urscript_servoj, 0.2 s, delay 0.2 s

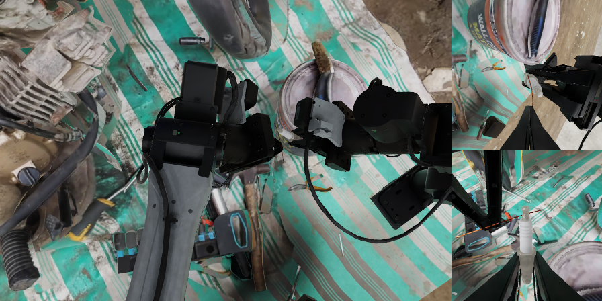R joints 40 56 35 -22 -5 -3, 222 -106 272, 51 54 -67, 71 -70 -2, 16. L joints -43 109 95 -59 44 -26, 229 -57 307, -32 -66 -68, -25 -64 73, 1. Camera 177 77 862, 16 -11 -98, -56 -83 0
servoj([0.6929, 0.9699, 0.6195, -0.3897, -0.0839, -0.0532]) # right
rq_move(212) # right
servoj([-0.7419, 1.9096, 1.6570, -1.0245, 0.7744, -0.4599]) # left
rq_move(253) # left

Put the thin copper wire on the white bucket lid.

servoj([0.6283, 0.9529, 0.8262, -0.7709, 0.0209, 0.2874]) # right
rq_move(255) # right
servoj([-0.6949, 1.9727, 1.8369, -1.2380, 0.7321, -0.2096]) # left
rq_move(255) # left
